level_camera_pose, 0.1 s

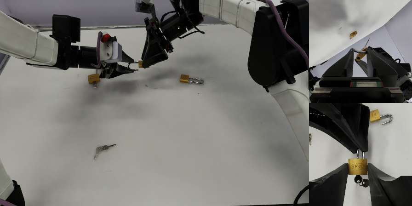R -38 444 542, -86 46 -20, -8 26 96, 36. L -82 455 531, 93 29 21, -2 -52 85, 27. Camera 535, -2 76 65, 100 2 0
R490611386414546480492526596036 L480614383593529521498448585027

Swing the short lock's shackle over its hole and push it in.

R487618390416552483488513599012 L476620386594528518490472595000
